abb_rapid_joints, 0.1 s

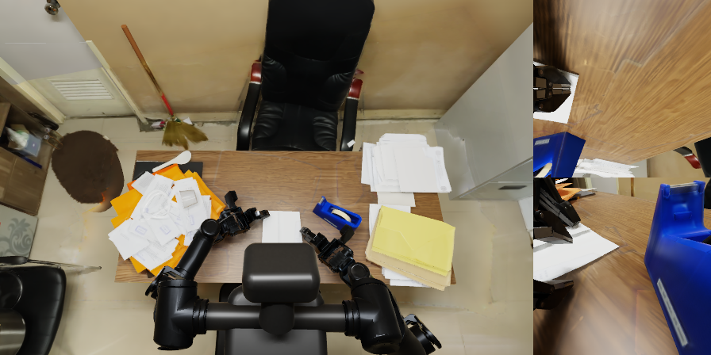R joints 28 -34 17 -107 -104 18 -18, 292 -141 39, 55 53 -64, -46 -44 -77, 45. L joints -3 20 -25 -82 97 41 22, 380 25 24, 34 -68 -65, 29 -58 76, 1. Camera 40 23 1342, 36 0 -93, 1 -100 0
T_ROB_R: MoveAbsJ [27.5,-34.2,16.7,-107.0,-103.6,17.7,-17.5], vmax, fine, tool0;
T_ROB_R: g_MoveTo 44.7;
T_ROB_L: MoveAbsJ [-3.4,20.4,-25.0,-81.7,97.4,41.5,21.6], vmax, fine, tool0;
T_ROB_L: g_MoveTo 0.9;

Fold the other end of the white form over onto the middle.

T_ROB_R: MoveAbsJ [27.2,-34.2,16.8,-106.1,-103.4,18.0,-16.1], vmax, fine, tool0;
T_ROB_R: g_MoveTo 45.0;
T_ROB_L: MoveAbsJ [-3.9,21.2,-26.2,-81.4,98.1,41.0,21.1], vmax, fine, tool0;
T_ROB_L: g_MoveTo 2.8;
